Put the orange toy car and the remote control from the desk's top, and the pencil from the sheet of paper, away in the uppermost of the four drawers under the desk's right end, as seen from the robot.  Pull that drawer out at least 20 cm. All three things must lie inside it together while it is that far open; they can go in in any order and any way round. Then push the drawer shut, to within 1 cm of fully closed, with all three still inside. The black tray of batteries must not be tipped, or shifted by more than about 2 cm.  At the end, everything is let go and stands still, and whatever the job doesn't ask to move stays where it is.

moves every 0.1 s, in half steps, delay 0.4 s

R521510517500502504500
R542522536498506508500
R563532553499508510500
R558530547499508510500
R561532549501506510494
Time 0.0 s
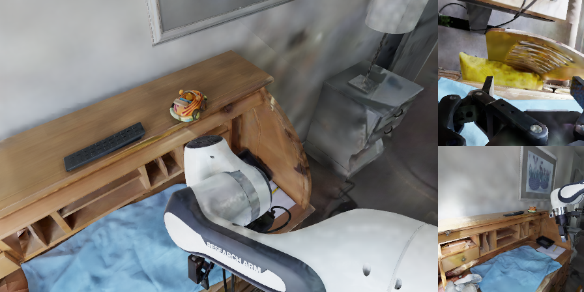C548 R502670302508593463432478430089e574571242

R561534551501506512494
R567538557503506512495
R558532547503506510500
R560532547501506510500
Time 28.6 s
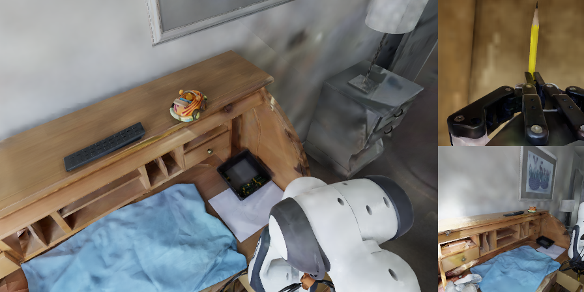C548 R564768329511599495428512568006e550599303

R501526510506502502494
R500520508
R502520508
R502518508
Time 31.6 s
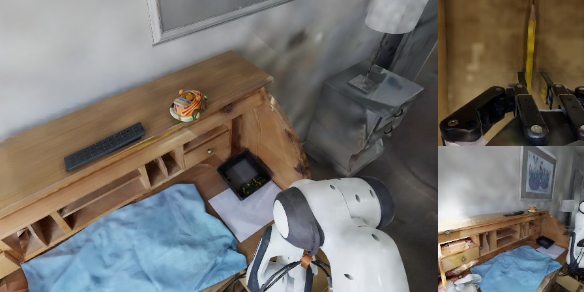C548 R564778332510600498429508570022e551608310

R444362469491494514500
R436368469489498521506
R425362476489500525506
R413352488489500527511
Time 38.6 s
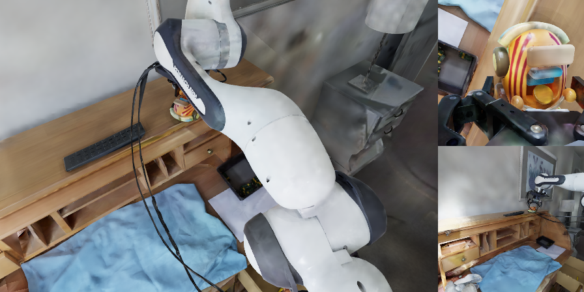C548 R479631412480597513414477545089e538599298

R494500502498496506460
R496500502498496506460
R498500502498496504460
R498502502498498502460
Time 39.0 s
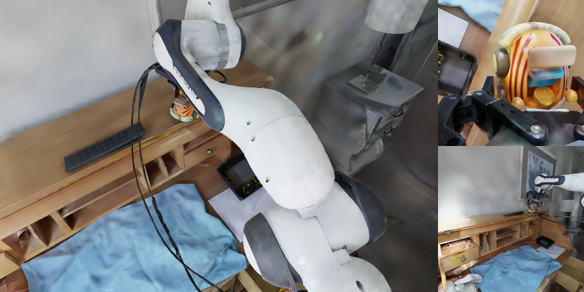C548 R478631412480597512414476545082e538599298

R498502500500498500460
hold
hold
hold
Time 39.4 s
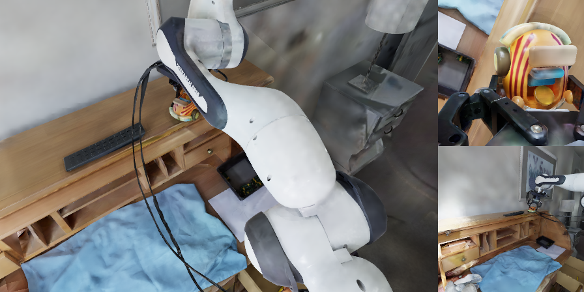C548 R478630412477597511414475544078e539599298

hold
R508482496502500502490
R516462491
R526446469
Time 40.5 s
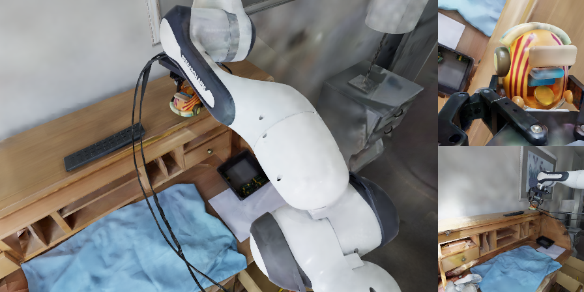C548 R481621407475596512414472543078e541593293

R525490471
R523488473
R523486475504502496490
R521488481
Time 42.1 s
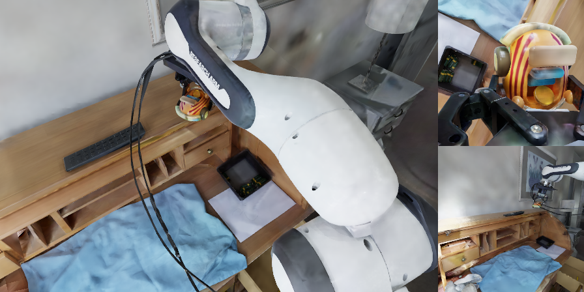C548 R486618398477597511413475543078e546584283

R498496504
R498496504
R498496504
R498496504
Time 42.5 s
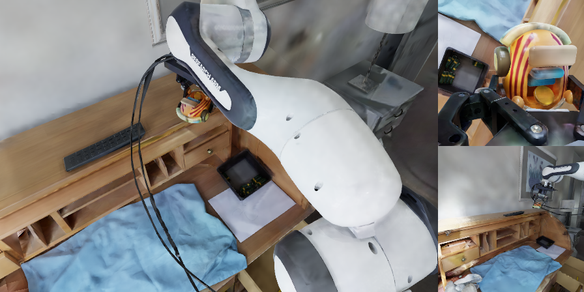C548 R486619398478597511413475543078e546584283

R498496504
R498498504
hold
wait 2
R500504502
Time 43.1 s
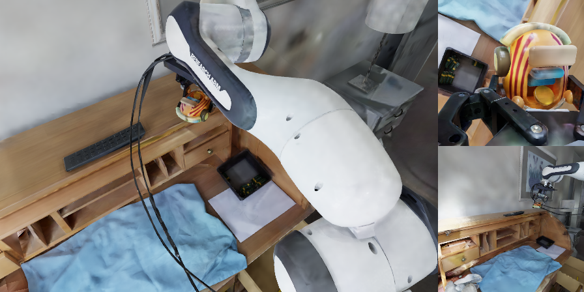C548 R486618398477597511413475543078e546584283

hold
hold
hold
hold
hold
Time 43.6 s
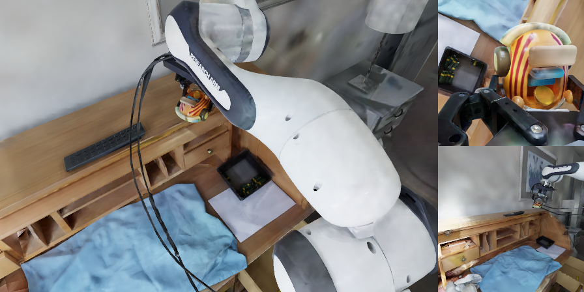C548 R486618398478597512413475543078e546584283

R523516487498496500490
R543536474496490498490
R562552459494486498490
R554544457494484500490
R555546449496482502490
R557548443496482502490
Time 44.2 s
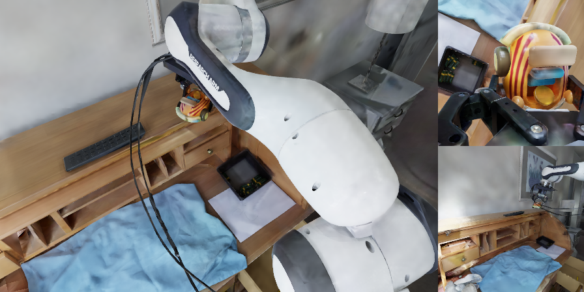C548 R487620398479597511413476543078e546584282

R561558437496480502490
R549548443498482502490
R549552441498482502490
R551556439498482502490
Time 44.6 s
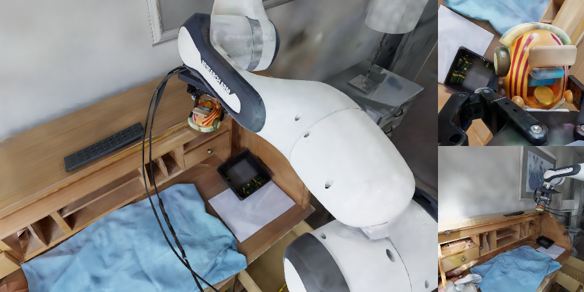C548 R496627395481598506410480539078e550581279

R557562435496480502490
R545550444498482502490
R547552442498482502490
R547556440498482502490
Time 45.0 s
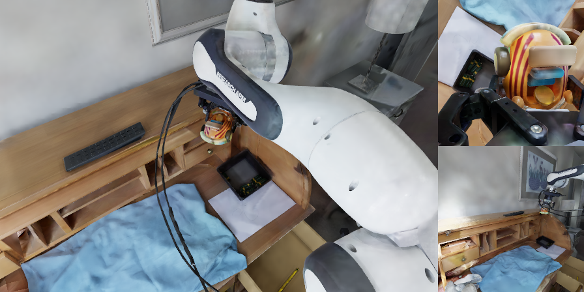C548 R504635389483598502407483533078e555578274

R553566435498482502490
R543552446500484502490
R543556444500484502490
R543558442500482502490
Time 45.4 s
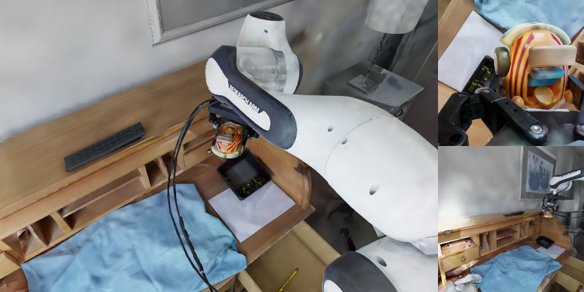C548 R510642384484599498405485528078e558576270

R549566435500482502490
R539554446500484502490
R539556444500484502490
R539560442500484502490
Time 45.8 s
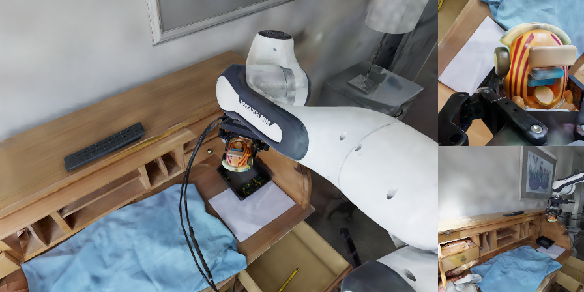C548 R517651378486599495403488523078e562574267

R545568438500484502490
R535554446500486504490
R535558444500486502490
R535560442500486502490
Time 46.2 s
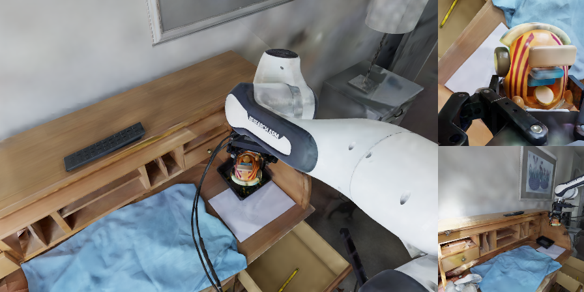C548 R523659373488599492402490517078e565573264

R539570436500484502490
R531556446502486502490
R531558444502486502490
R531562442502486502490
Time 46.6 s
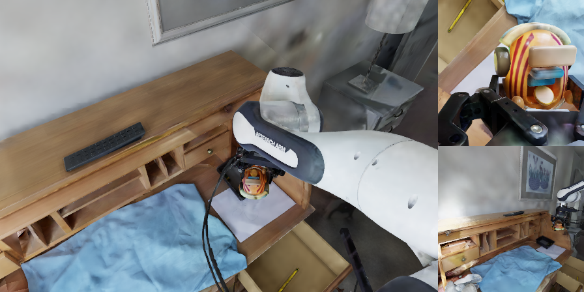C548 R529670367491599489401492512078e567573262

R535570438502486502490
R527556447502488502490
R527560445502488502490
R527562443502486502490
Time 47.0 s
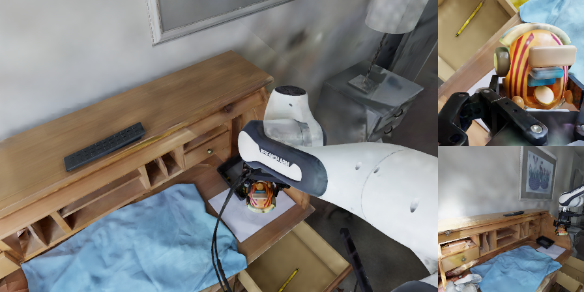C548 R534678362493599487401494508078e568572260

R531572438502486502490
R525556447502488502490
R525560447502488502490
R525562445502488502490
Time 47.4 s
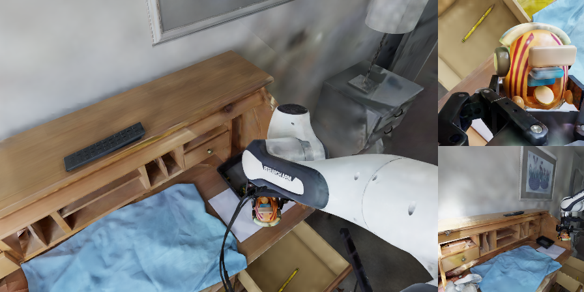C548 R539689355496599485400496504078e569572260

R529572440500486502490
R523560449500488502490
R526564451500488502490
R528570453502488500490
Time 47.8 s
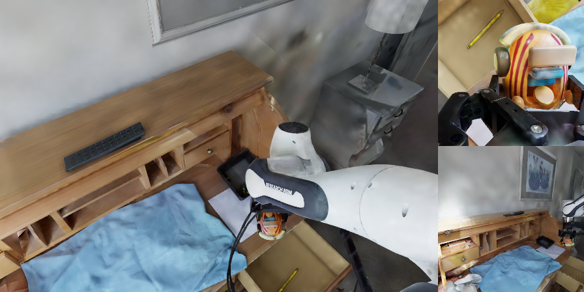C548 R542699350498599484400498500078e569572260

R531580448500488498490
R526566455500488500490
R526570455500488500490
R526574457502488500490
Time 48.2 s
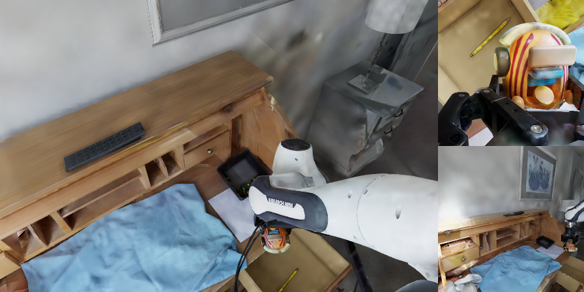C548 R545706344499599483400499497078e569572261

R530582452502488500490
R526568459502490502490
R524572461502490502490
R522576465502490504490
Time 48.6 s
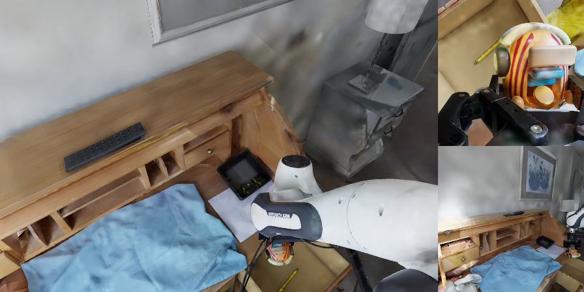C548 R549717339502598482400501493078e567573264

R522588463502490506490
R518572467502492506490
R521578471504492506490
R517582477504490506490
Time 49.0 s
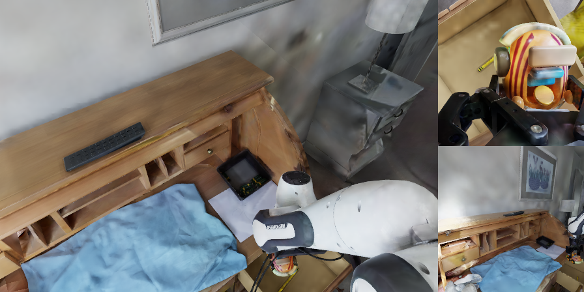C548 R553727335504598483401502489078e563575269

R517592477506490508490
R515576479504492506490
R515582483506492506490
R513584489508492508490
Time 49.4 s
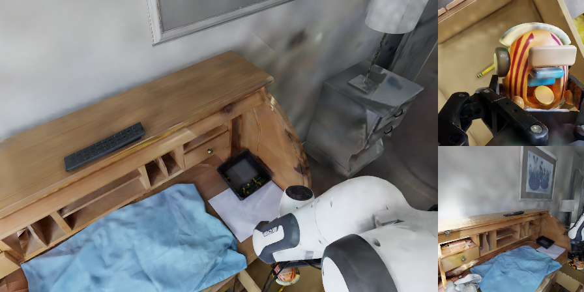C548 R555738332503599484401501485078e557579277

R510592495511490511490
R512570497506492508490
R502572504506494510490
R489574515509494514490
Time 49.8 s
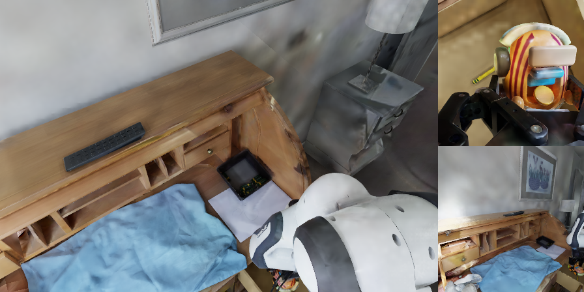C548 R556750330501599487402498482078e553585287

R479568515511494513490
R477566517511496513490
R477556515509498512490
R477546515509498512490
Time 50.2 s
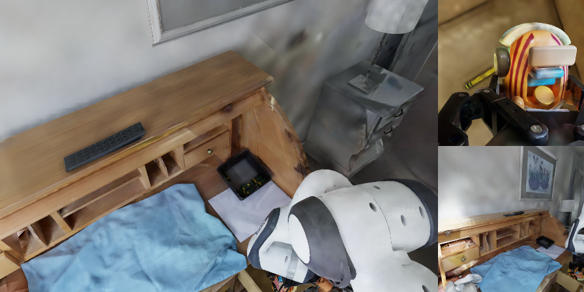C548 R556761331496599490403493478078e557593299

R479536513506498510490
R486526509506498508490
R492520504504498504490
R498518500504496504490
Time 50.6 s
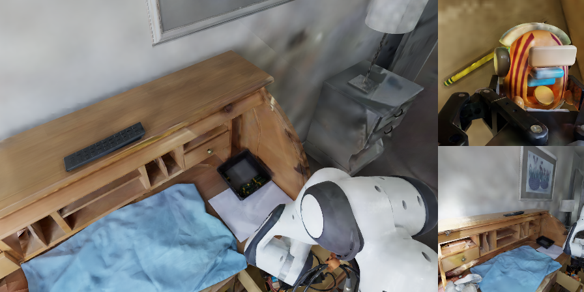C548 R551771335488599493404487477078e566602309

R500516498
R502514498
R504514498
R502514498
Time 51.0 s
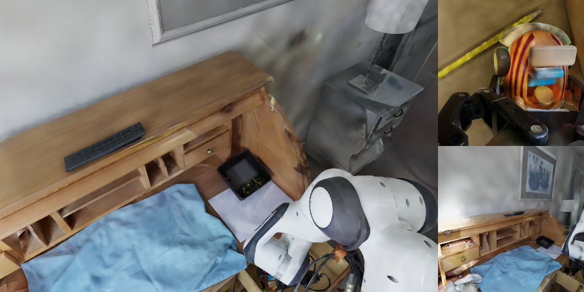C548 R549775337484599494404484477078e570607313

R504508496
R504504494
R506500492
R507498490502496498514
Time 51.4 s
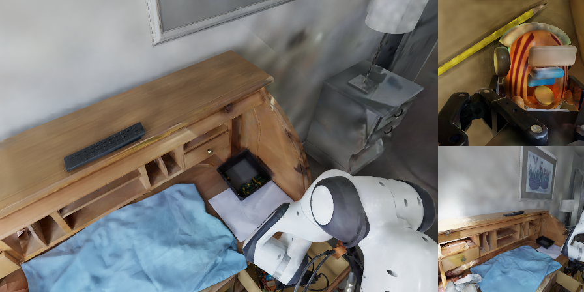C548 R548778338483598495404483477078e571610315

R507498490502496498511
R507498490502496498511
R507498490502498498506
R505496488
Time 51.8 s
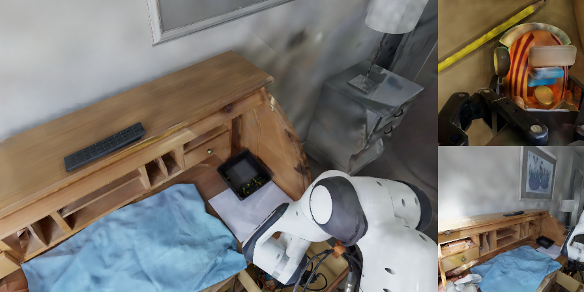C548 R548778338483598495404482477078e571611315

R503496490
R502494494
R502496498
R500496500
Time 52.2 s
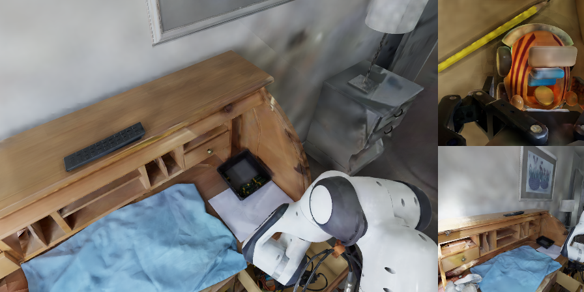C548 R548779338484599496405483475089e572612315

R500496500
R500496500
R500496500
R502496500
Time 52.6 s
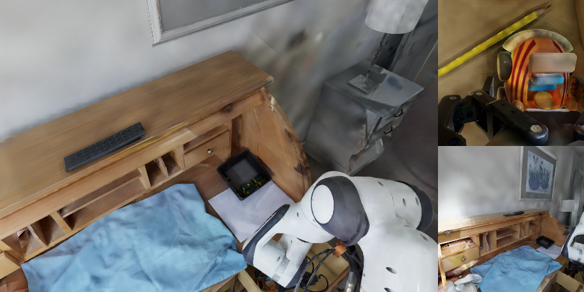C548 R549779337484599496405484475089e572612315

R502496500
R500496500
R500496500
R500496500
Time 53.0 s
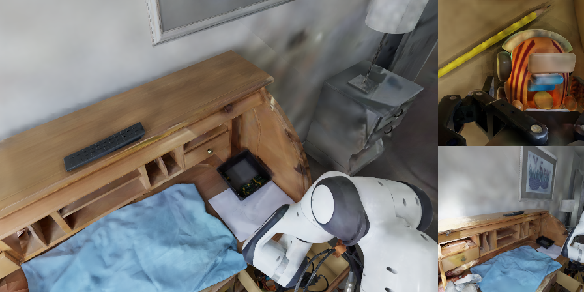C548 R549778337484599496404484475089e572611315

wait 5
R512464495498500498500
R526428491498500494500
R545394472491502484500
R560370453487504477500
R530346460485510481495
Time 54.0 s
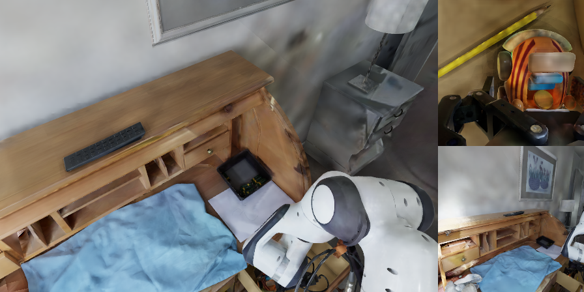C548 R549777337485599496404484475089e570607312

R491330472487512489495
R455326488488514499491
R446330497488516505495
R442336505488520507494
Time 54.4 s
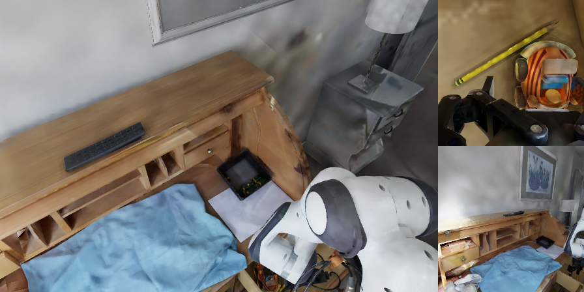C548 R558761333494599491403492478086e562594299

R442342511488520507500
R441346515490522505500
R435350521490522503500
R431354530492524500500
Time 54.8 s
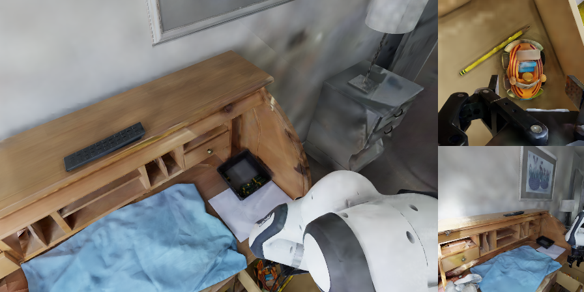C548 R549737334490599486402488486078e559579278

R432358536492524498500
R430362538492524496500
R430364540492524494500
R430366542492524492500
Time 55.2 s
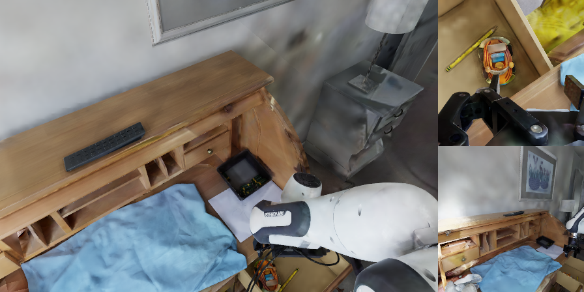C548 R538715337484597483401483497077e566573262

R430368544492524490500
R430370544492524490500
R430370546492526490500
R426374546492528492500
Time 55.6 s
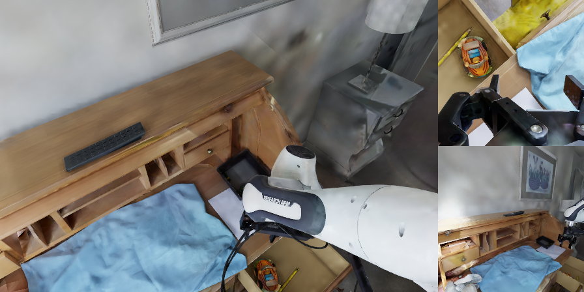C548 R527697341480596482402481508077e569571255

R422376546492528492500
R412380547492530494500
R404384547490532497500
R396392549490532497500
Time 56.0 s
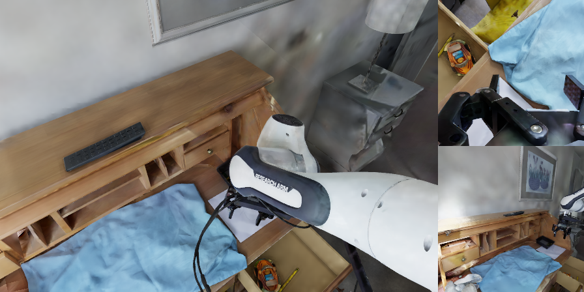C548 R515677346478596482404481519077e570571252

R393400554488534497500
R387408556488534497500
R381412558488536497500
R377418558488536497500
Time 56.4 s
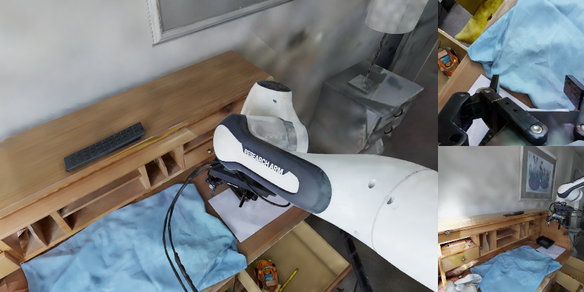C548 R502657349474595484408480533077e568571253

R371422559486538497500
R367428559486540497500
R363434559488540497500
R375448554490536497500
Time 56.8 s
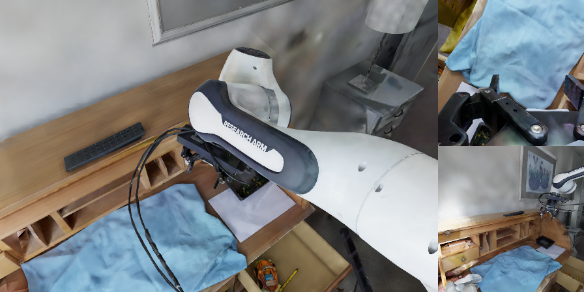C548 R485641354469594485414479547077e563572258

R386460550490532497500
R398470547490530497500
R426484542490524495500
R426488540492524494500
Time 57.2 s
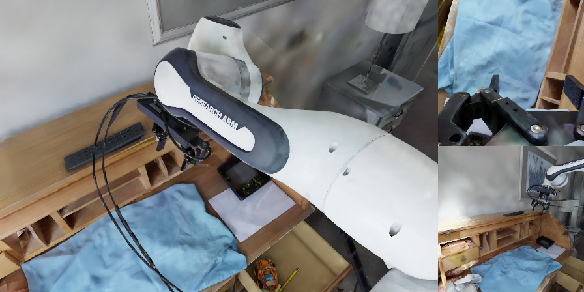C548 R466628359464593488425479562077e556575265

R420486540492526494500
R412484537492528496500
R422492534494524496500
R430498532494522496500
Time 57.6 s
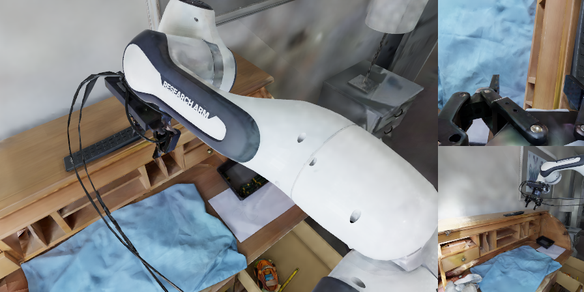C548 R454621362462592490432479570077e549578272

R437502531494520494500
R445504529494518494500
R449506529496516494500
R457510526496514494500
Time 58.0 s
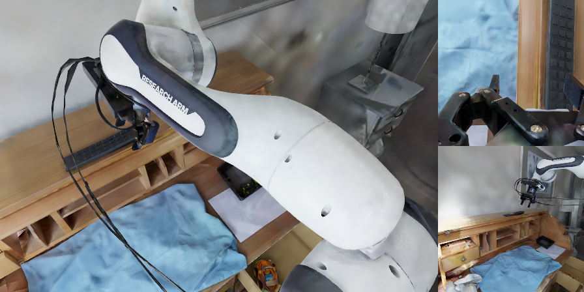C548 R444616364459591492440479577077e544582277

R463514524496514494500
R469516522496512494500
R471518519496512492500
R473518517496512492500
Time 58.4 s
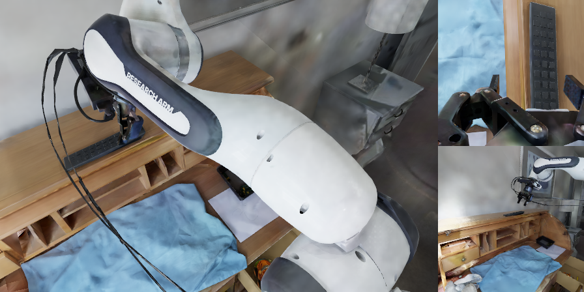C548 R437614366458590494445480581077e539586281

R473518517496512492500
R477520517498510494500
R483524517498508492500
R489526515498508492500
